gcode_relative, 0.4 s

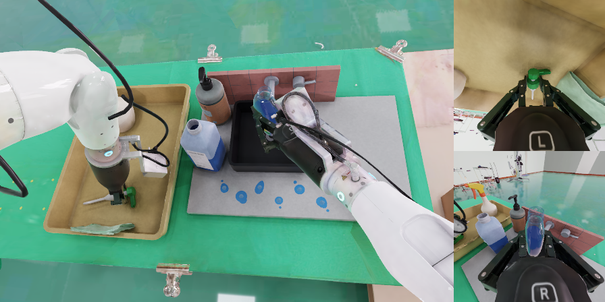R 511 66 159, 76 57 -33, 60 -80 1, 35. L 352 417 17, -6 34 -94, -95 -30 -5, 32. Camera 142 -2 700, 43 22 -88, 11 -98 -19

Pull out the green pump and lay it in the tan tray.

T1 G91 G1 X0.0 Y0.0 Z0.0 A0.0 B0.0 C0.0 S0.0
T2 G91 G1 X0.1 Y0.0 Z-0.5 A0.3 B-0.1 C0.1 S54.9
